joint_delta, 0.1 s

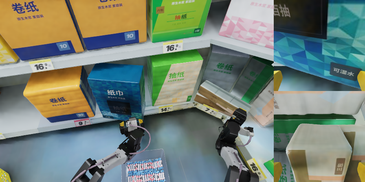R joints -15 108 67 40 23 90, 520 -515 116, 79 -62 -2, -2 0 -100, 94. L joints -36 111 68 22 -48 -15, 482 111 47, 95 24 -22, 24 -97 -1, 94. Camera 1 -20 936, 64 10 -76, 8 -99 -6

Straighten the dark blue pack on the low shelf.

R490530543491483499500 L516552574490524513500
